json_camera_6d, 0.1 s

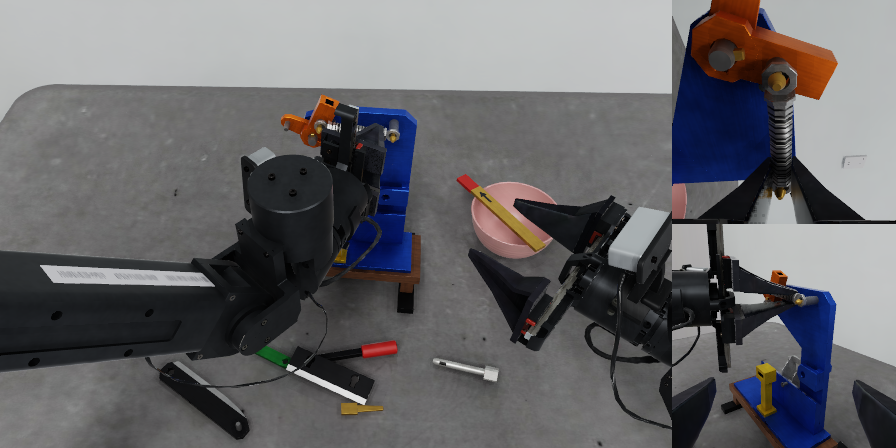R 155 9 541, -75 -49 44, 66 -55 51, 79. L 40 -87 590, 41 -67 62, 6 -66 -75, 10. Camera 618, 0 -67 -74
{"right": {"position": [0.155, 0.009, 0.541], "rotation": [0.007, -0.674, -0.738, 0.657, -0.553, 0.511], "gripper": 0.079}, "left": {"position": [0.040, -0.087, 0.590], "rotation": [-0.910, -0.345, 0.232, 0.059, -0.660, -0.749], "gripper": 0.010}}

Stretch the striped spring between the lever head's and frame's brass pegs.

{"right": {"position": [0.155, 0.008, 0.541], "rotation": [0.008, -0.673, -0.739, 0.658, -0.553, 0.511], "gripper": 0.080}, "left": {"position": [0.040, -0.088, 0.591], "rotation": [-0.909, -0.347, 0.233, 0.060, -0.660, -0.749], "gripper": 0.000}}
